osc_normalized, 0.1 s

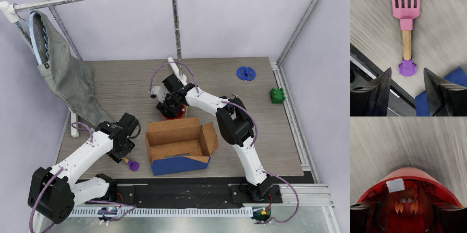R 385 61 31, 18 50 -85, 93 -36 -1, 44. L 154 251 74, 20 27 -94, 80 -60 -1, 47. Camera -175 17 950, 51 1 -86, -1 -100 -2

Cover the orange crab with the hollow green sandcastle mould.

[-0.010, -0.008, 0.071, 0.000, 0.000, 0.000, -0.01, 0.000, 0.000, 0.000, 0.000, 0.000, 0.000, -0.06]
